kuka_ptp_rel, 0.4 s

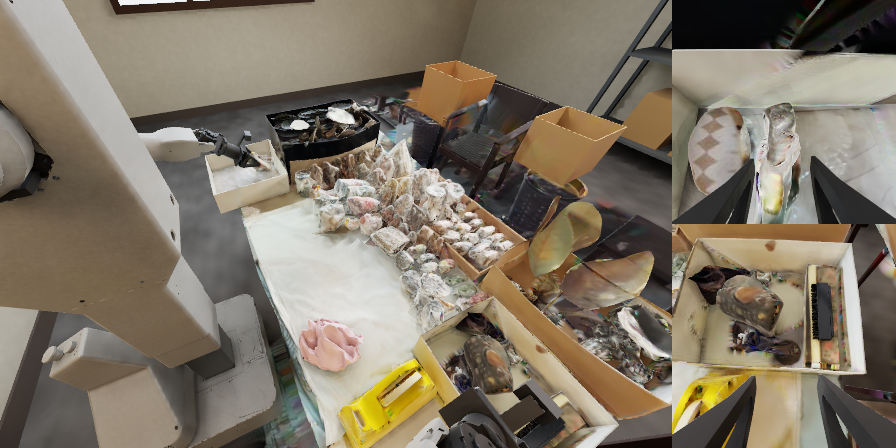R joints -30 -90 59 100 -91 -20 -7, 554 -555 192, 66 4 -75, 7 -100 0, 49. L joints -40 32 27 -107 31 28 15, 379 547 70, 77 -1 -64, -1 -100 0, 45. Camera 298 -517 721, 28 64 -72, 92 -40 0

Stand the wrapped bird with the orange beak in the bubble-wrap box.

R: GRIP(49.2)
L: PTP_REL {A1 -2.96, A2 -0.27, A3 5.02, A4 -5.99, A5 1.85, A6 4.63, A7 0.46}
L: GRIP(46.5)
